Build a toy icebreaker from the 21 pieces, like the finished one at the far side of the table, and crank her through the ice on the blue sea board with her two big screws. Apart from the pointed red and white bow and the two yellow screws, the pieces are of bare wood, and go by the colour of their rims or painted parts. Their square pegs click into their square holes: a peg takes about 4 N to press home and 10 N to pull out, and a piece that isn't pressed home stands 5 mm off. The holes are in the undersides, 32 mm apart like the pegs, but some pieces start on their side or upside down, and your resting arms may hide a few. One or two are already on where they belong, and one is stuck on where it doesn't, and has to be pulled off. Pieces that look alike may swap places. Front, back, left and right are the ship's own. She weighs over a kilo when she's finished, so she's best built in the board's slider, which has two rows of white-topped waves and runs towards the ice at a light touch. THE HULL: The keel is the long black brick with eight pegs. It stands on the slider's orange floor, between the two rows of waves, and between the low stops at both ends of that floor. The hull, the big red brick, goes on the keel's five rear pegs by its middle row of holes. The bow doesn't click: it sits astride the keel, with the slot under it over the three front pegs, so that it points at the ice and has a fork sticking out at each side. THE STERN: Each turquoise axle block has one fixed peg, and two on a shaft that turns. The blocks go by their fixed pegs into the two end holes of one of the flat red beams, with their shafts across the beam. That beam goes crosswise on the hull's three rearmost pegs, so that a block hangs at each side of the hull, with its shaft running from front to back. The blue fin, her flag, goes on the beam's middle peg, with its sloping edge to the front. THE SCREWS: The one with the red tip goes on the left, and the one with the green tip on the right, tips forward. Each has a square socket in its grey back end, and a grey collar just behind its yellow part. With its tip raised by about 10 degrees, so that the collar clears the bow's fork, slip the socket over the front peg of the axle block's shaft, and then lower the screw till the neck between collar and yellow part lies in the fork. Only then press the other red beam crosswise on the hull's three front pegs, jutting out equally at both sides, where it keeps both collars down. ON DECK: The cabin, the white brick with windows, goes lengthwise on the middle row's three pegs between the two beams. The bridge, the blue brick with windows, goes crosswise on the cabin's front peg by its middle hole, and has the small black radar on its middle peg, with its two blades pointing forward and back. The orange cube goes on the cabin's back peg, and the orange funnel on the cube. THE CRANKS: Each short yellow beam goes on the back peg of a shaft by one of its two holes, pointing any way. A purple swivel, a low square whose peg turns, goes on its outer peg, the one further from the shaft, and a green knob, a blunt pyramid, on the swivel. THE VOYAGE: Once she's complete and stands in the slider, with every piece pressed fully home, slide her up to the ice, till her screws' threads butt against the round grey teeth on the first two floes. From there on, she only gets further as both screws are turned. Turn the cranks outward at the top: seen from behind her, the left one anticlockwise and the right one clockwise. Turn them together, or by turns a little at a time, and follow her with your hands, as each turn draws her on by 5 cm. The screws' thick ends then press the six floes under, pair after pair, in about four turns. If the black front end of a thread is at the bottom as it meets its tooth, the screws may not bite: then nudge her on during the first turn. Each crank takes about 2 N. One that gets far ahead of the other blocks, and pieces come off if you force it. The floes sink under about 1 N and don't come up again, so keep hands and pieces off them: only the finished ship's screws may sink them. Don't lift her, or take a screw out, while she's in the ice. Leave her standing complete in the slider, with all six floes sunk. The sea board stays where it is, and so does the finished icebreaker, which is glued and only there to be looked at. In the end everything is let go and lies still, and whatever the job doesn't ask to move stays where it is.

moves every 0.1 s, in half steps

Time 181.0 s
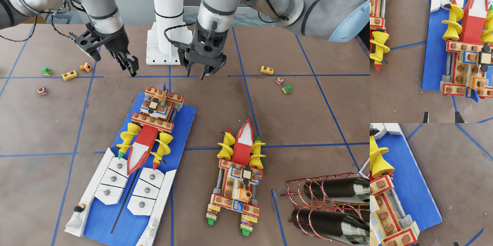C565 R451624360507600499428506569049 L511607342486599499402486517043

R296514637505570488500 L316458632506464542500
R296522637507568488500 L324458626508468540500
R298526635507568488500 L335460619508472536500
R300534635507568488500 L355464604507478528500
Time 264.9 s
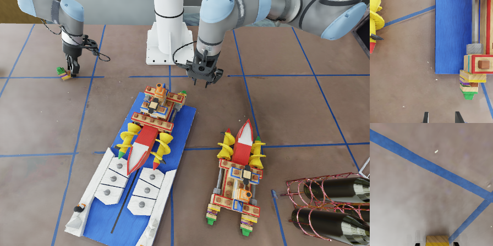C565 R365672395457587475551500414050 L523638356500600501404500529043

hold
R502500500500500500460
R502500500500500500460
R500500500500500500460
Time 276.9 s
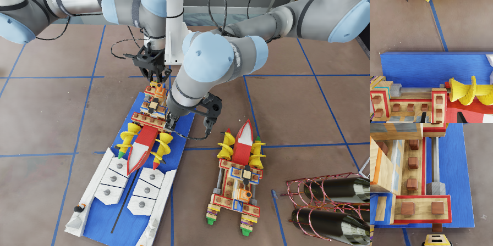C565 R475652364493597475405501530032 L493628311476597508470500404049

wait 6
L504514498
L508528498
L506550498
L506570500
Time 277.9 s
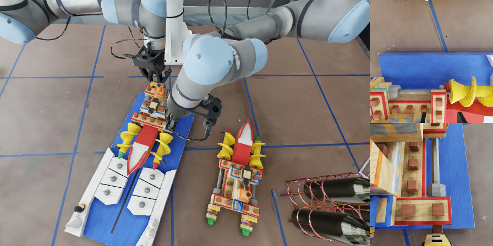C565 R475652364493597475405501530032 L494630311476597508470500405049

L502578502
L498578502
L496566504
L496556504
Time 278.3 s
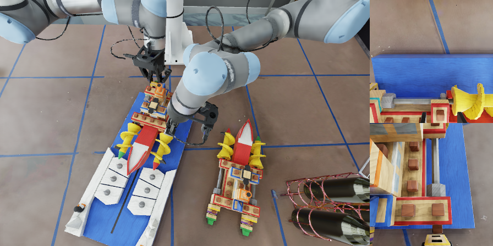C565 R475652364493597475405501530032 L493638311476597508470500405049

L498540504
L500526502
L500516502
L500510502
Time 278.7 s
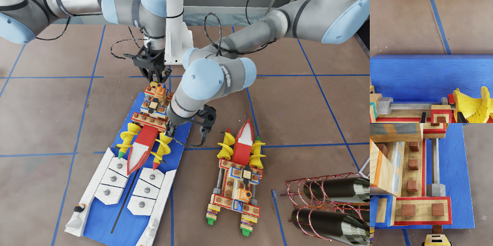C565 R475652364493597475405501530032 L493642311476597508470500405049

L502506502
hold
hold
hold
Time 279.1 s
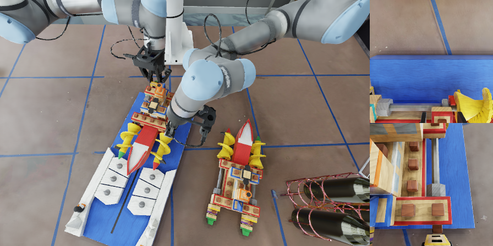C565 R475652364493597475405501530032 L493643311476597508470500404049

hold
hold
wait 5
L498500498500500502460
L498500496500500502460
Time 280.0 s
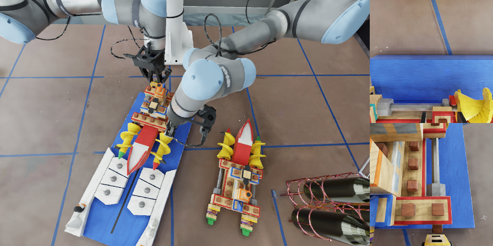C565 R475652364493597475405501530032 L493642312476597508470500405049

L498500496500500502460
L500500496
L502500496500500500462
L502500498500500500469
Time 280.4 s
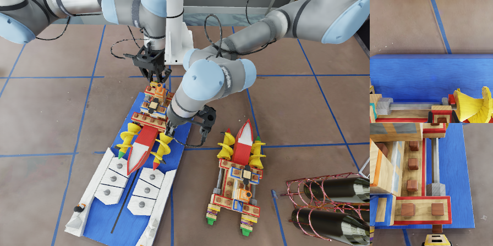C565 R475652364493597475405501530032 L493642311475596508470500405031

L502500498500500498469
L502500498500500498469
R498500494
R496500490
R495500488
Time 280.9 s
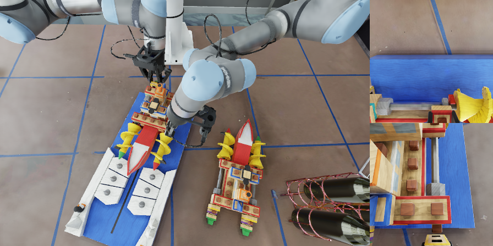C565 R475652364493597475405501530032 L493642311476597508470500405031

R495500484
R493500486
R495502486
R495502488
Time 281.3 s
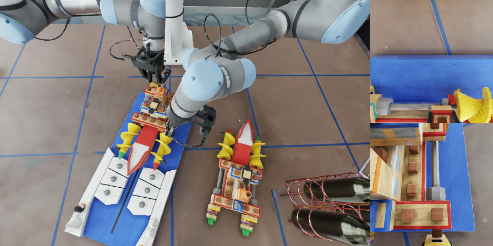C565 R474652362493597475405501530032 L493642311476597508470500405031

R495502488
R495502486
R493502486500500502490
R493502484 L500502500
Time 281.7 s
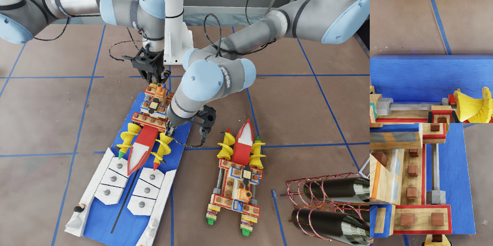C565 R474652361493597475405501530032 L493642311476597508470500405031

R493502482
R493502482 L500502502
R493502482498502502490
R493502484 L500502504
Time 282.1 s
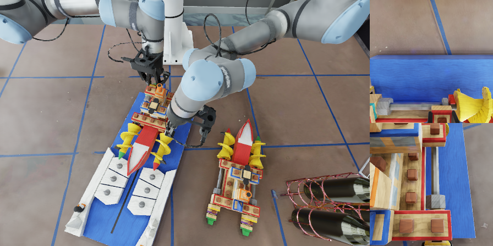C565 R473652360493597475404500530032 L493642311476597508470500405031

R495500486 L500504504
R495500488 L500504504
R496500490 L500504504
R498502496 L500502502
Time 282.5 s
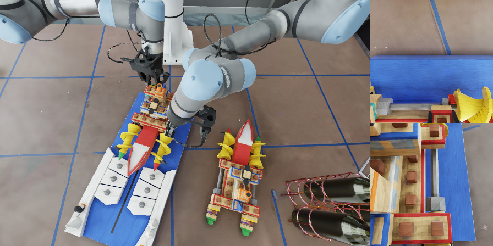C565 R473652359492596475405500530032 L493642311476597508470500405031

R500502500 L500500500
hold
hold
hold
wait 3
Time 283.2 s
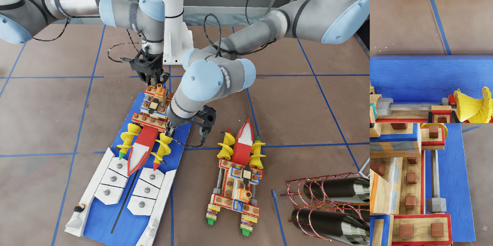C565 R473652359492596474405500530032 L493642311476597508470500405031

R500502502502498500516 L500500500500500502517
R500500500502498500516 L500500500500500502517
R502484504502498500516 L504482498500500502517
R504468508502500500516 L510462496500500500517
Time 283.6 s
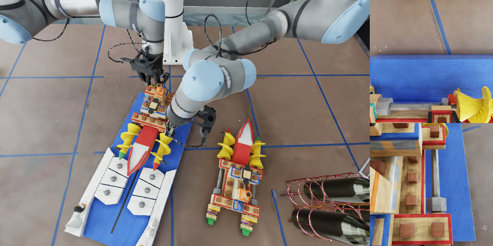C565 R473652359492596475405499530040 L493642311475597508470500405040

R505438516502500498515 L518422503500500500515
R509408522 L523388513
R507408556503498480500 L538362552
R508416586506498466500 L548346586
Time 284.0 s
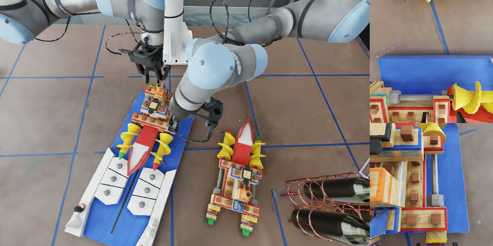C565 R473645361492597475405500530048 L495632311475597508470500405048

R506456586506498462500 L556368633488522501500
R505494576508498462500 L561396667476546501500
R506520550505498472500 L556438673462572500500
R505534526505498482500 L546472670454594498500
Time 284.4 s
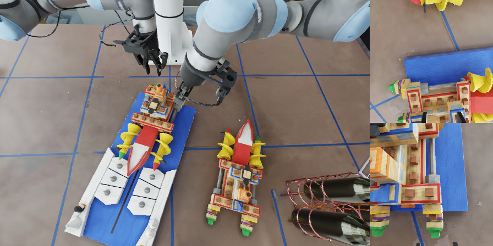C565 R474641372508597478405514529048 L503617329476597503456492411048

R503528512502500490500 L539500654448606494500
R502520502 L534516640444614491500
R500514500 L528532627443618487500
R500506498 L523542619443620483500
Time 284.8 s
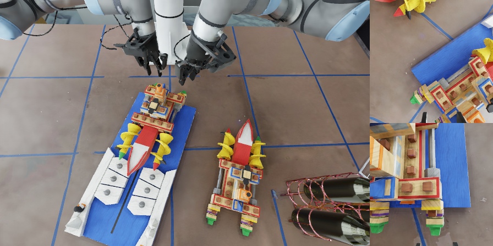C565 R475644373511597479406517529048 L507618346478597491421477444048

L519554611443620479500
L517562605443620475500
L514580595447614472500
L510594589449608470500
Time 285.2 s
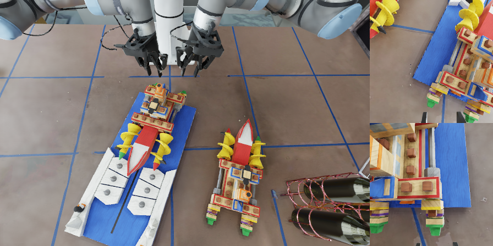C565 R475644373511597479406517529048 L510626358480596479402479494048

L503608566461584474500
L498618546471564481500
L493608524481540487500
L492596508490522494500
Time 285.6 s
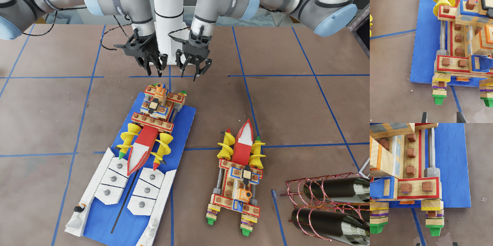C565 R475644373511597479406517529048 L510639363481594471404489525048

L492566504494512496500
L494542502498506498500
L496524504
L498512504
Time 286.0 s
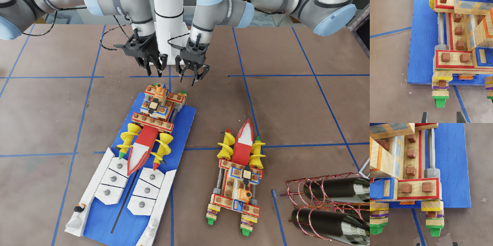C565 R475644372511597479406517530048 L509645363482594470405491529048

L498506504
L498504504
L498502504
L498502504
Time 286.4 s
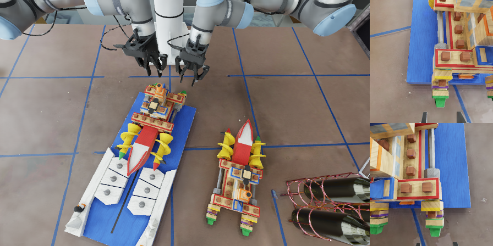C565 R475644372511597479406517529048 L509646363482594470405491529048

hold
hold
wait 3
L497506488500500504500
L493512474502500508500
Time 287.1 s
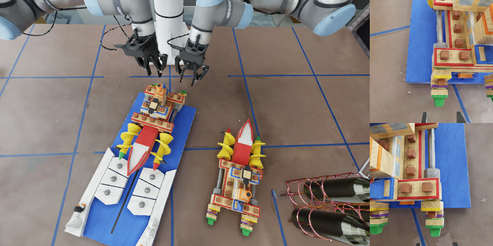C565 R475644372511597479406517529048 L509646364481594470405490529048

L490532463504500510500
L486548453503500514500
L486558459503500512500
L484564465502500508500
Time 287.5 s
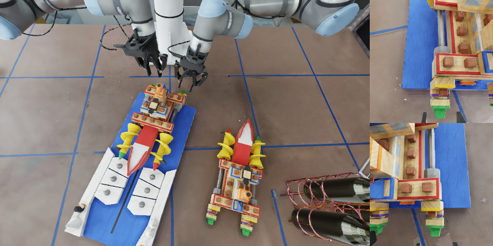C565 R475644372511597479406517529048 L507651359476593472406485529048

R500510490 L487556473
R499518478 L489548479
R499540468 L493532486
R498560460500498502500 L494518490
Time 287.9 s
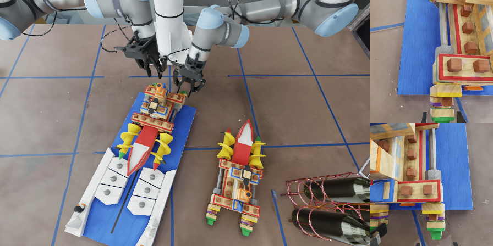C565 R475646371512597479406518529048 L506657357475593472406484529048

R500570466 L498510494
R499574472 L498504496
R499564478
R499554484
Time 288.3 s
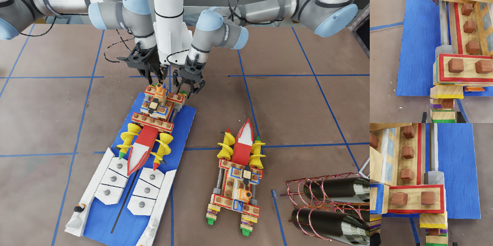C565 R475654367511597479406517528048 L505658356475593472406484529048

R499538488
R498524492
R496514494
R496508496
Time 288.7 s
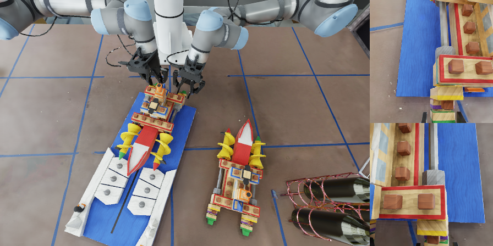C565 R476657367511597479406517528048 L505658356475593472406484529048

R498506496
R498504498
R498504498
hold
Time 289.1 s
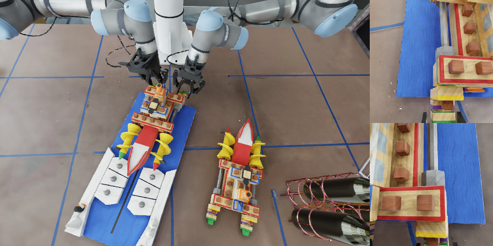C565 R475657366511597479406517528048 L505658356475593472406484529048

hold
hold
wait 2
R500500500500500500460 L500500500500500500460
R500500500500500500460 L500500500500500500460
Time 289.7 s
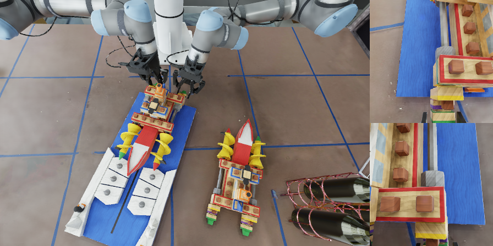C565 R475658366511597479406517529048 L505658356475593472406484529048

R500500500500500500460 L500500500500500500460
hold
R500498500500500500464 L500498500500500500464
R500500500500500500466 L500498500500500500468
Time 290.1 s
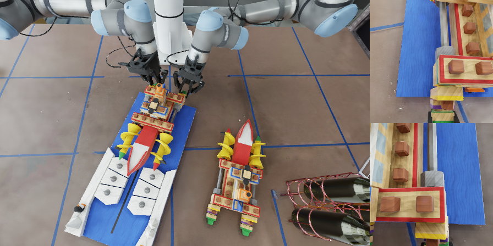C565 R475658366511597479406517529034 L505658356475593472406484529032

R500500496498502498466 L498498496502500502468
R498500494496502496466 L498498494502500504468
R497498486492502490490 L495498486504500508490
R493500478489502485490 L493500478503500512490
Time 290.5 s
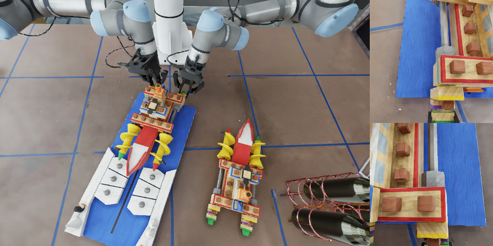C565 R475658365512597478406519529033 L505658355474592473406482529032

R491498470483502479490 L489502467505500518490
R490498462479504473490 L488502461507500522490
R488498455475504469490 L486502455507500524490
R486498453474506465490 L484500451509500526490
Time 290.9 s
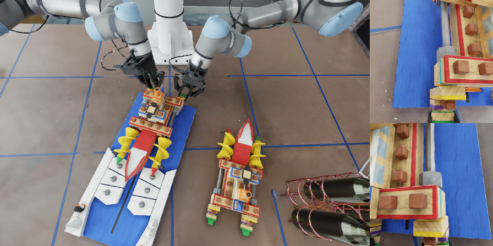C565 R474657361522593470409531528032 L504658351466591475408473529032

R484498451474506465490 L484500449509500528490
R484500451474508465490 L484500449509500528490
R484500455475508469490 L486500453509500526490
R486500459477508471490 L486500457507500524490
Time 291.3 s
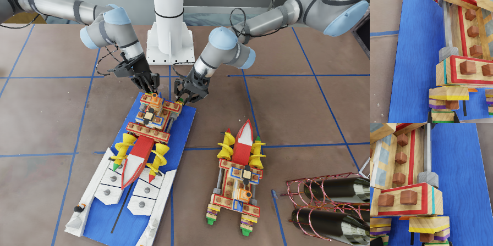C565 R473657355534585459415546526032 L502658345456587478412462527032

R487500467481506477490 L490500465505500518490
R491500474485504481490 L491500472505500514490
R493500484491502488490 L495500482504500510490
R496500490494502492490 L497500488502500506490
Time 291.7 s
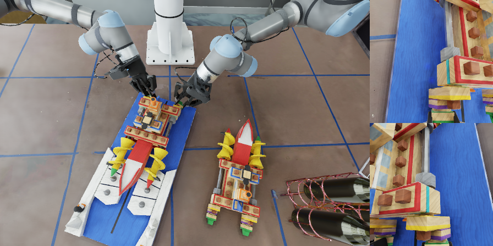C565 R471657351540579453420555524032 L501658342450584480414456526032

R496500496 L498500492
L498500496
hold
hold
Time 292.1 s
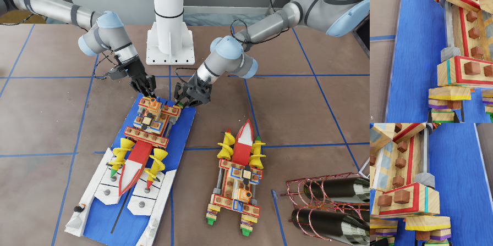C565 R471657351541578452421556524032 L500658341449584480415455526032

hold
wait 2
R506502498 L496500500
R510500494 L490500500
R521498489 L480496501
